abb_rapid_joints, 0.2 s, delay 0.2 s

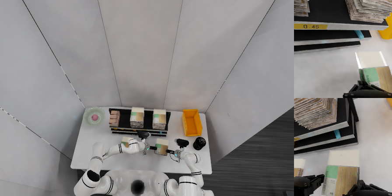R joints -6 106 -95 -111 -134 -76 195, 302 -203 94, 37 35 -86, -1 -93 -38, 0. L joints -52 -115 135 84 142 60 -244, 321 -91 91, 25 -44 -86, -27 -89 38, 0. Camera -99 -35 1416, 56 2 -83, 5 -100 1
T_ROB_R: MoveAbsJ [-5.8,106.1,-95.1,-111.0,-134.5,-75.7,195.4], vmax, fine, tool0;
T_ROB_R: g_MoveTo 0.0;
T_ROB_L: MoveAbsJ [-52.3,-115.2,134.6,83.8,141.9,60.5,-244.0], vmax, fine, tool0;
T_ROB_L: g_MoveTo 0.0;

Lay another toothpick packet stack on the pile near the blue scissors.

T_ROB_R: MoveAbsJ [6.7,97.5,-84.4,-124.5,-122.8,-94.2,211.6], vmax, fine, tool0;
T_ROB_L: MoveAbsJ [-62.5,-109.5,123.3,97.4,134.4,77.4,-251.5], vmax, fine, tool0;
